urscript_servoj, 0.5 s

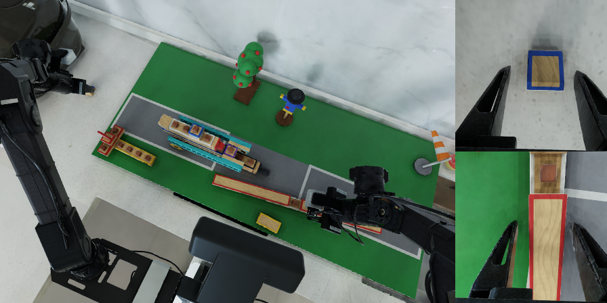R joints 15 104 -60 23 19 -78, 303 -190 57, -3 40 -92, 100 6 0, 49. L joints 42 129 -98 22 -22 22, 417 626 28, 39 8 -92, 19 -98 0, 54. Camera 179 19 740, 27 10 -96, 35 -94 0
servoj([0.2580, 1.8073, -1.0534, 0.4019, 0.3249, -1.3669]) # right
rq_move(132) # right
servoj([0.7298, 2.2531, -1.7085, 0.3784, -0.3864, 0.3793]) # left
rq_move(119) # left

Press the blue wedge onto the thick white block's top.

rq_move(131) # right
servoj([0.7066, 2.2913, -1.7156, 0.3364, -0.3799, 0.3694]) # left
rq_move(219) # left
